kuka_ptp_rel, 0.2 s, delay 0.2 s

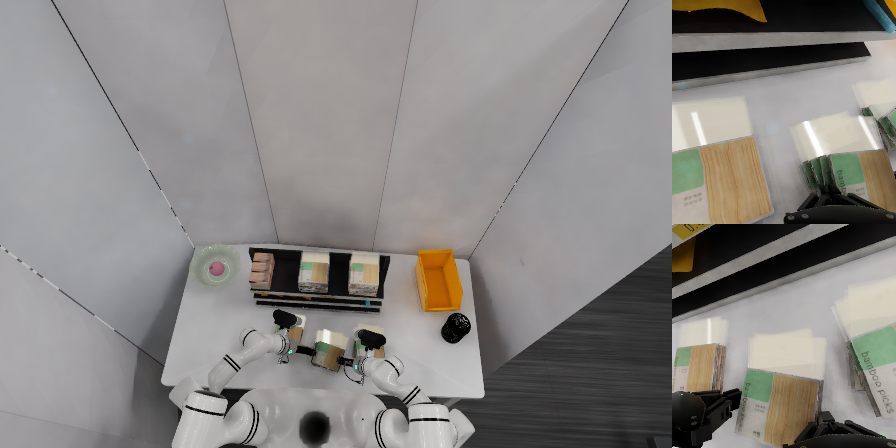R joints 2 113 -130 -106 -157 -65 232, 252 -62 36, 27 37 -89, -9 -91 -40, 0. L joints -14 -111 118 91 135 64 -191, 286 48 37, 18 -48 -86, -39 -83 39, 0. Camera -99 -35 1416, 56 2 -83, 5 -100 1

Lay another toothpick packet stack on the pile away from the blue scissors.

R: PTP_REL {A1 4.13, A2 -2.18, A3 1.54, A4 -2.48, A5 4.08, A6 -3.79, A7 0.59}
L: PTP_REL {A1 1.64, A2 0.02, A3 -0.13, A4 6.00, A5 3.25, A6 3.06, A7 -5.67}
